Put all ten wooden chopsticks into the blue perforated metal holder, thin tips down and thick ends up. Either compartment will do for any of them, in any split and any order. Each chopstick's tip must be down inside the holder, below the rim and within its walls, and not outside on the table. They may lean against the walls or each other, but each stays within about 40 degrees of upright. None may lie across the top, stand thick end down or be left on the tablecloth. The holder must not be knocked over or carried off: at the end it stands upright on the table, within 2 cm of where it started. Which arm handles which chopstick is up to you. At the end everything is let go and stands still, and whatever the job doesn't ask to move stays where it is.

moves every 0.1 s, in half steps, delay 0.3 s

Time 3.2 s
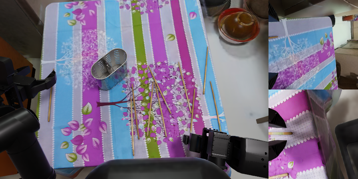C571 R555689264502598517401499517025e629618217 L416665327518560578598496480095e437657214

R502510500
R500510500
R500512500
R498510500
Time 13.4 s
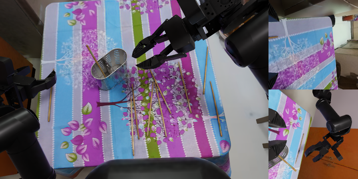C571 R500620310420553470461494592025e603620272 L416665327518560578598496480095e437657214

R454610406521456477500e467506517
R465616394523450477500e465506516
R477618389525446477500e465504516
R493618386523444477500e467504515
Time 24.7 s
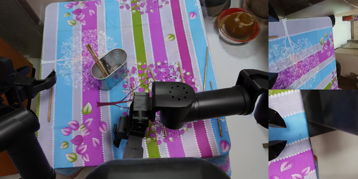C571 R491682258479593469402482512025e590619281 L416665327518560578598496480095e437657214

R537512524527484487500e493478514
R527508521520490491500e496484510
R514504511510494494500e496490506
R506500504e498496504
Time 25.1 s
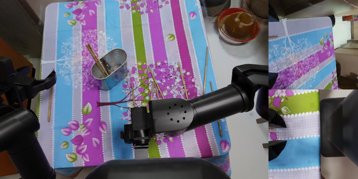C571 R502688264496600493400496492025e588614285 L416665327518560578598496480095e437657214

R502498504
hold
hold
hold
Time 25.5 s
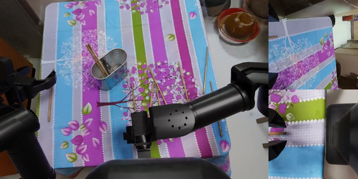C571 R504689265500600499401500489025e587612286 L416665327518560578598496480095e437657214

R502510506502498500492
R502520510502496500492
R502520510500498500494
R500514506
R500508502500502500481
R500504500500502498481
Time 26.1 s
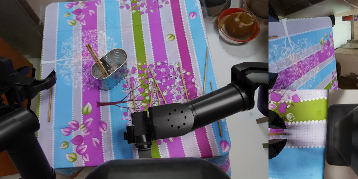C571 R504691266500600500401500487019e587612286 L416665327518560578598496480095e437657214

R500502500500500500488
R498502500500500500496
R498478504500502502496e502482508
R496452508498506504500e508472510
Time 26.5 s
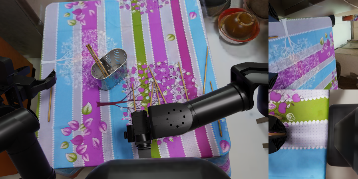C571 R505692267500600500401500487005e587612286 L416665327518560578598496480095e437657214

R485418521493514512496
R476400535489522516496
R468394549489528520496
R463396554487528521496
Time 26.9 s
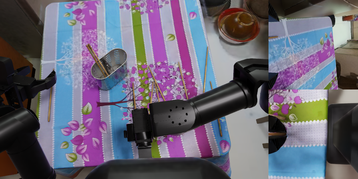C571 R504686267498600497401498490005e589609287 L416665327518560578598496480095e437657214

R463402558485528523496
R461406564487530521496
R463412564485530521496
R461416564483528521496
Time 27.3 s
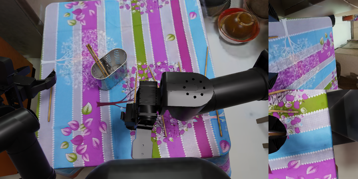C571 R498666275484598488402485509005e594603287 L416665327518560578598496480095e437657214

R463420566483530519496
R461422562483530519496
R459424558481526521496
R461428560481526521496
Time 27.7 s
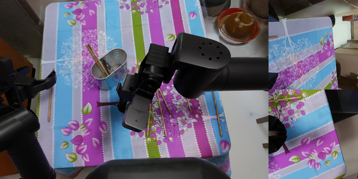C571 R491649286468593481409475531005e596601286 L416665327518560578598496480095e437657214

R463432560479528519496
R463434556479526519496
R463436556479526521496
R465438554477526521496
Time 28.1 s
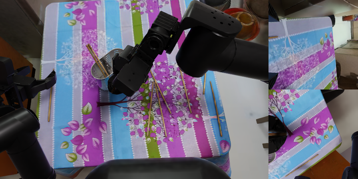C571 R483634298451584476420469552005e594600287 L416665327518560578598496480095e437657214

R468444551477524519496
R468446551477524519496
R470450547475524521496
R472452545475524521496
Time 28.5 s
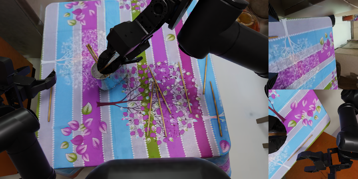C571 R476622308436572473436469570005e591601289 L416665327518560578598496480095e437657214

R474456541475522519496
R476458539475522519496
R478462537473522521496
R480466533473520521496
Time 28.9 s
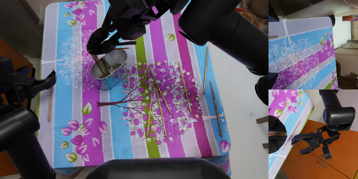C571 R470612317423558474453475584005e587604290 L416665327518560578598496480095e437657214

R481470529473520519496
R483472527473520519496
R487476523473520521496
R489480522473520521496
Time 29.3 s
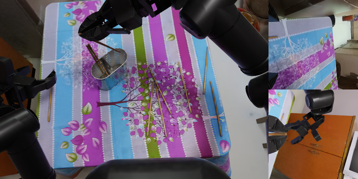C571 R466605323412541477469487594005e583608289 L416665327518560578598496480095e437657214

R491484516473518521496
R491484512473516521496
R496492508477514517496
R496494504481510513496
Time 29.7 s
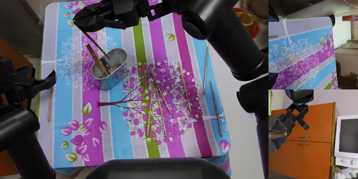C571 R463600328405525483483502599005e581614287 L416665327518560578598496480095e437657214

R498496500492506508496
hold
hold
hold
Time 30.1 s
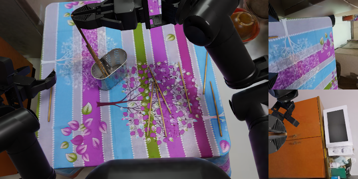C571 R462599330401513489491515598005e579621284 L416665327518560578598496480095e437657214

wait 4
R504528496
R506558492
R511580488
R511580486
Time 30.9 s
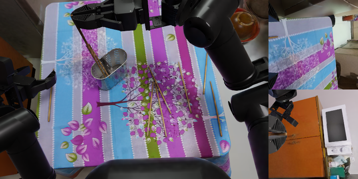C571 R462599329401511490492515599005e579623283 L416665327518560578598496480095e437657214

R511578488
R506554490
R506554492
R510564492
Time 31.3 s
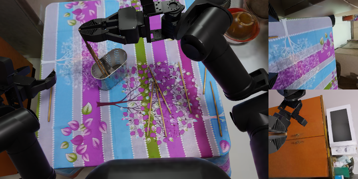C571 R464612328401511490492514599005e582629277 L416665327518560578598496480095e437657214

R510576490
R508564492
R508554492
R506536496498500500521
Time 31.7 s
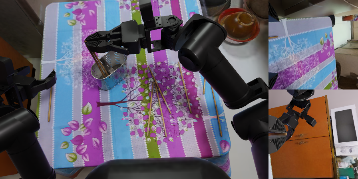C571 R465623326401511490492514599005e584633273 L416665327518560578598496480095e437657214

R504518498498500500521
R502506500498500498518
R502504500498498498508
R542476504
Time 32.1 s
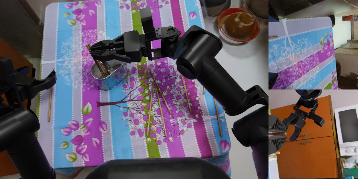C571 R466631325401511490492515599012e586636269 L416665327518560578598496480095e437657214

R580452510
R600438503508496492500
R597438482515488487500
R594436466521482481500
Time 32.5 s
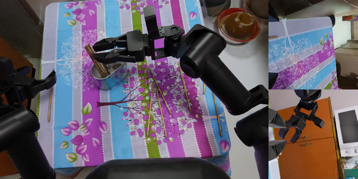C571 R471629325401511489490516598025e589634269 L416665327518560578598496480095e437657214

R590438460523478477500
R551460474515486485500
R516484495504498494500
hold
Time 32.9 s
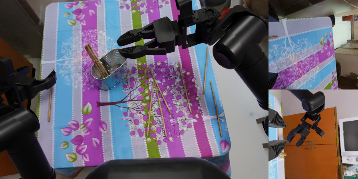C571 R491617320405523481482508598025e602624270 L416665327518560578598496480095e437657214

hold
hold
hold
hold
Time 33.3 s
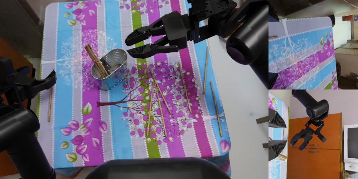C571 R495614318406528479479505598025e606619270 L416665327518560578598496480095e437657214

hold
R498504498502498498500e500500500
R492518490506496494500e498500502
R487540479510490490500e496502502
R482558465515484485500e494502504
R480576453519480479500e492502504
R479586441523474477500e492504506
R481598431525468473500e490504506
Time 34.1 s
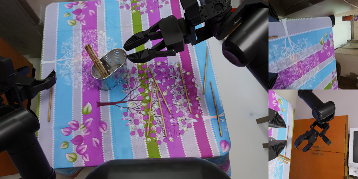C571 R494619316409535476475500597025e606619271 L416665327518560578598496480095e437657214

R490606421527464469500e490504508
R498610416529460469500e490504506
R508612412531456469500e490504506
R518612411532454467500e490504506
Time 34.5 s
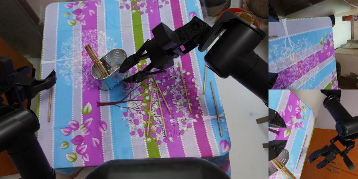C571 R491638305423555469457490590025e605620271 L416665327518560578598496480095e437657214

R528606411530452467500e490504506
R538600418529450469500e490504506
R543590426529450471500e492502504
R547580432525454473500e494502504
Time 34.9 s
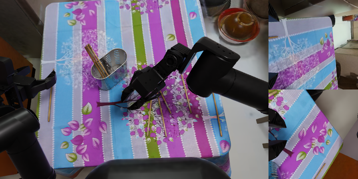C571 R494661289449579465429485569025e603620272 L416665327518560578598496480095e437657214

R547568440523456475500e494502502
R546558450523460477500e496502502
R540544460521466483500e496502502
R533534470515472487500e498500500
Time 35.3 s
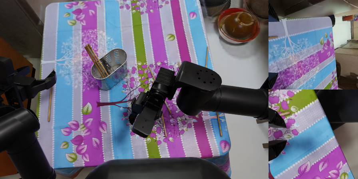C571 R504679275478593471408491539025e602621273 L416665327518560578598496480095e437657214

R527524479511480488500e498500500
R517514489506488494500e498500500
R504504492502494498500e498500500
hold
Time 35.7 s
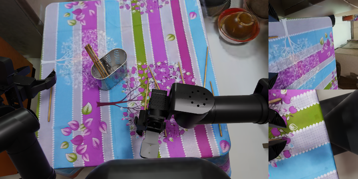C571 R512687269495598481401499517025e601621273 L416665327518560578598496480095e437657214

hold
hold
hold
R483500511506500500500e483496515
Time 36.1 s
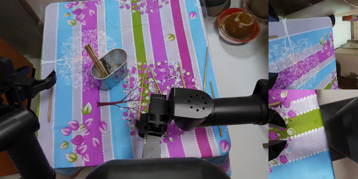C571 R514689267498598482401500513025e600621274 L416665327518560578598496480095e437657214

R454502536518500499500e450482544
R437502557530498495500e423468565
R452502552528498495500e433466555
R481502525514498497500e469480525
R500502508
hold
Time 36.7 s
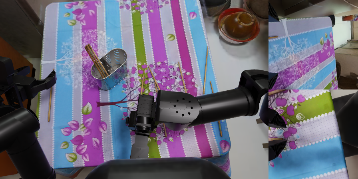C571 R505689275499600496401500513025e592618281 L416665327518560578598496480095e437657214

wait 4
R500510502500500500493
R500520502500500500493
R500520500498500500494
R500514498
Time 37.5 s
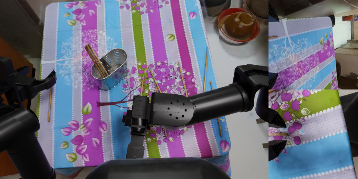C571 R503689277500600500401500512024e589616284 L416665327518560578598496480095e437657214

R500508498500500500480
R500504498500500500481e498488508
R498502498500500502488e498486510
hold
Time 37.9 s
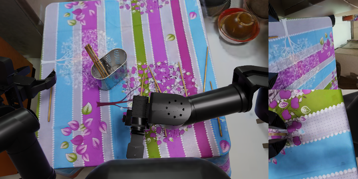C571 R503692278500600500401500512016e588616284 L416665327518560578598496480095e437657214

R500476498498502502500
R500450498496506504500
R491412512491514512496
R487390517487520517496
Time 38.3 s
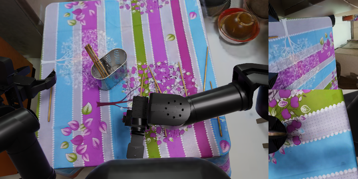C571 R503692277500600500401500512005e589614285 L416665327518560578598496480095e437657214

R480380533487524521496e534454506
R478384535485526521496e528454505
R474386547485526521496
R470390551483526523496
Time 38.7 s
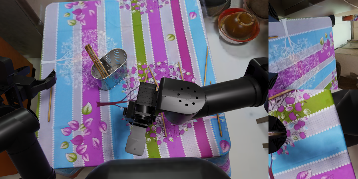C571 R502675278492599491403494523005e593610285 L416665327518560578598496480095e437657214

R465396560481528523496
R465400562481528523496
R463406564479526523496
R461410562479526521496
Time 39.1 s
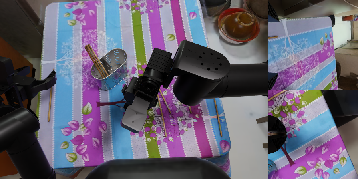C571 R497653286475595481410485541005e597604285 L416665327518560578598496480095e437657214

R459416564477526521496
R459418564477524523496
R461424568477524523496e477490513
R461430566475524523496e473490513
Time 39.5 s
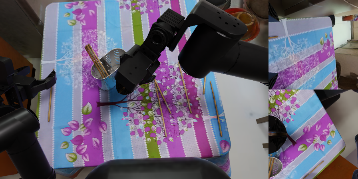C571 R490634297457586472422481559005e595602287 L416665327518560578598496480095e437657214

R463434564475522521496
R463438560475522521496
R463444558475522521496
R465448556473522523496
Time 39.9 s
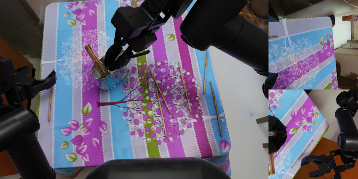C571 R482620310440572466435482574005e589601289 L416665327518560578598496480095e437657214

R470454553473520523496
R472458549473520523496
R474464545471520521496
R476468541471518521496
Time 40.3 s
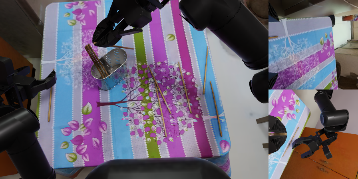C571 R475609321425555464449488585005e583603291 L416665327518560578598496480095e437657214

R478472535471518523496
R481476529471518523496
R487484521471516523496
R489486518471516523496
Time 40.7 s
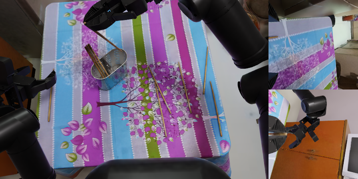C571 R469602329413536465462499593005e578606291 L416665327518560578598496480095e437657214

R493492512475512517496
R496494506481510513496
R498496502492506508496
hold
